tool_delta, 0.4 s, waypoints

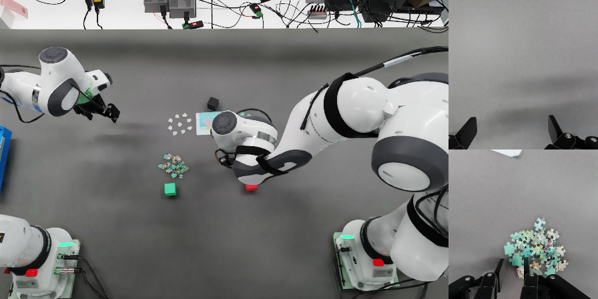R 79 994 380, 19 98 7, 93 -20 31, 27. L -440 939 524, 0 100 0, 99 0 -11, 89. Camera 1024, 2 92 40, 100 -2 0

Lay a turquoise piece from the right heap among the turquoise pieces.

R499503506500500500501 L503501503500500500499
